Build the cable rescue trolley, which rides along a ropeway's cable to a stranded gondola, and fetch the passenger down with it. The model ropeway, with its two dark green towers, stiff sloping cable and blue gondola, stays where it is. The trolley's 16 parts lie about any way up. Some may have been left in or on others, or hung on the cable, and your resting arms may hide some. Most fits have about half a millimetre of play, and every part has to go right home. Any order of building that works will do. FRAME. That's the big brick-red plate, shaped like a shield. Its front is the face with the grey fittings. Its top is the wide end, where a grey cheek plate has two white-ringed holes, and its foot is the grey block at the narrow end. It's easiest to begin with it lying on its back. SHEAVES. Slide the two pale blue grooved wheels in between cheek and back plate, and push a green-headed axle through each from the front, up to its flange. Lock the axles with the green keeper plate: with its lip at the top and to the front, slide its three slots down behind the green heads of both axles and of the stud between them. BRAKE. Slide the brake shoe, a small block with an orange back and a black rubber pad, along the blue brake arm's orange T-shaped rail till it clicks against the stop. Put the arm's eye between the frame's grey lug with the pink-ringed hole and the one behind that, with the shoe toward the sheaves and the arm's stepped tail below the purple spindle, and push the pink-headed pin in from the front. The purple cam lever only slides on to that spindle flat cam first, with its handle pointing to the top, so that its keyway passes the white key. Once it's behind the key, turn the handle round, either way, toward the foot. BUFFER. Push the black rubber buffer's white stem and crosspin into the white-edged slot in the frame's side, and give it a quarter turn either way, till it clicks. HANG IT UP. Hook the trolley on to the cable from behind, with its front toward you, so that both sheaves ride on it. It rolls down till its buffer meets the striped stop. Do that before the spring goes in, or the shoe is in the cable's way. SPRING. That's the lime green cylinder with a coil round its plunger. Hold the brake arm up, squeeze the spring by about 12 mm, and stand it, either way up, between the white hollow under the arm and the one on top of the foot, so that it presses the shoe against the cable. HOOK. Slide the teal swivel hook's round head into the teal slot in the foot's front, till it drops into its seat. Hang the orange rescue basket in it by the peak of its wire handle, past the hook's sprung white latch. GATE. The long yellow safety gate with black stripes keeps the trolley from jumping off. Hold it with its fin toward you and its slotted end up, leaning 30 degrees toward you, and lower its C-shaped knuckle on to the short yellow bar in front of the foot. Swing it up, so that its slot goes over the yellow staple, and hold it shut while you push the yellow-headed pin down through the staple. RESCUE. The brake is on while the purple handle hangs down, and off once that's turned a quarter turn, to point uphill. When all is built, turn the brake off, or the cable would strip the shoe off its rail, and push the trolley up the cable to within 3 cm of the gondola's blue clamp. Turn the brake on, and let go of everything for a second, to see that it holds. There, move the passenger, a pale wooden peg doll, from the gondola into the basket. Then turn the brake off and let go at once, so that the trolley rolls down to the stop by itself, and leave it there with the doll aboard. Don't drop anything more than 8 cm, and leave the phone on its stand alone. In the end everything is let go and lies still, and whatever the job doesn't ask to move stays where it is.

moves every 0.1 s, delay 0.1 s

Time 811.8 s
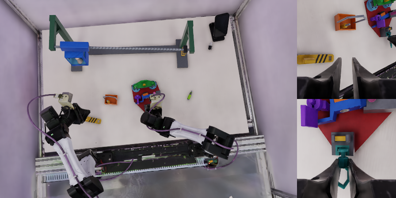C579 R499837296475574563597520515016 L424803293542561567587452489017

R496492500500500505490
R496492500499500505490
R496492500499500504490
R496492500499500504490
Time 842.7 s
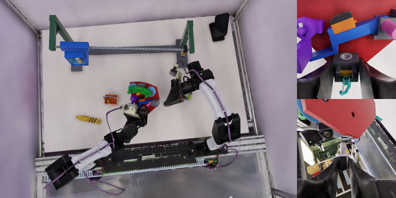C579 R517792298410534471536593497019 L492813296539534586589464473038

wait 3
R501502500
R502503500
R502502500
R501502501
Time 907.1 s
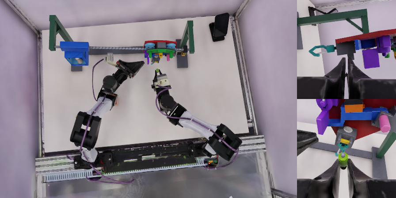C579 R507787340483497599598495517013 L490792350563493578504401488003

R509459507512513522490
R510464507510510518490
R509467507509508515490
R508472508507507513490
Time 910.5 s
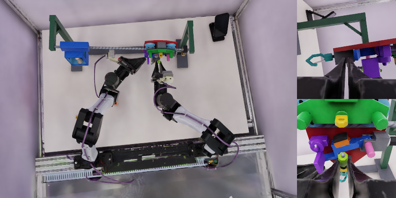C579 R509777345498484599599515504013 L493791355563491578503401486003

L503503503
L501500504
L499498504
L498495504
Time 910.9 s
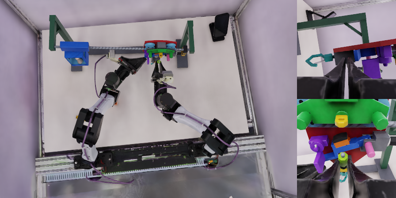C579 R509777345498484599599515504013 L493791355562491578503401486003

L497493503
L496489502
L495483501
L495477499
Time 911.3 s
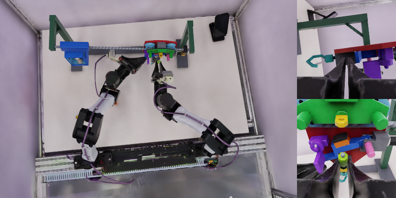C579 R509777345498484599599515504013 L493791356562494578504401489003

L493470499
L493465498
L492461498503499498500
L494465497503499498500
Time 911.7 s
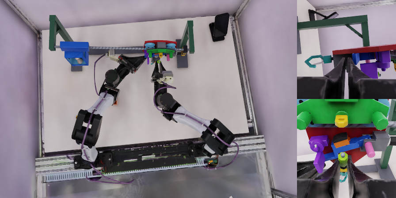C579 R509777345498484599599515504013 L492789356562495578504401490003

L495470497
L495473498
L495473498
L495474498
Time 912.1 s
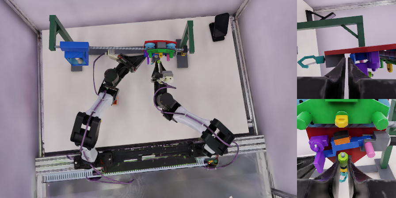C579 R509777345498484599599515504013 L492786356562495578504400491003

L495474497503500499500
L495476497504500499500
L495477497504500499500
L495477497504500498500
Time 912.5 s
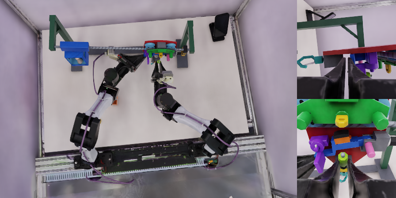C579 R509777345498484599599515504013 L492785356562496578504400492003

L495477498504500498500
L495478498504500499500
L497484498503500499500
L499494498
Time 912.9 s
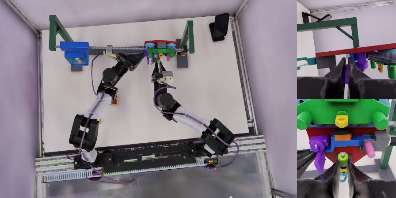C579 R509777345498484599599515504013 L491780356561493579503401488003

L501503499
L501502499
L501503499
L501502499
L501502499
L501502500
L501502500
L501502500
L501502500
L501502500
L501502500
L501502500
L501502500
L500502500
hold
L500502500
R500500504501500500490 L500502500
R500501508503500500490
R499501511504500500490
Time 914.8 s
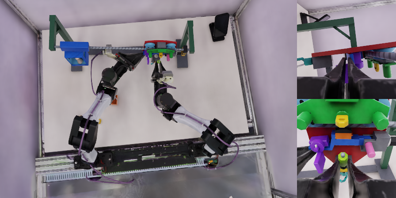C579 R509777346498484599599515504013 L491778356561492579503401488003

R499502513504501499490
R498501512504501498490
R498498511505501498490
R499497510505501499490
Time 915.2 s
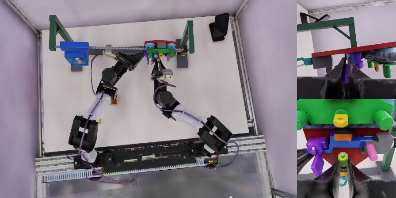C579 R509778349498481598599515504013 L491778356561492579503401488003

R499498510505501499490
R500498507503501498490
R500498505502500498490
R500498503
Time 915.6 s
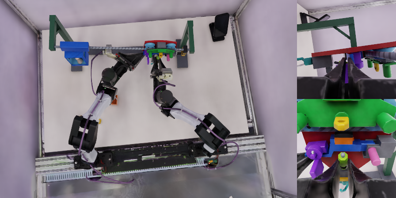C579 R508778351499478598599515505013 L491778356562492578503401488003

R500498503
R500498502
R500498502
R500499502
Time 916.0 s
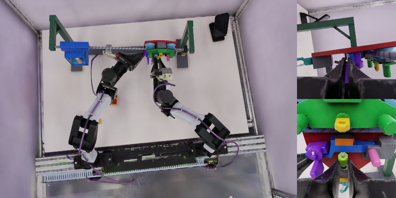C579 R508777351498478598599515505013 L491778356562492578503401488003

hold
R500502501
R500503501
R500502500
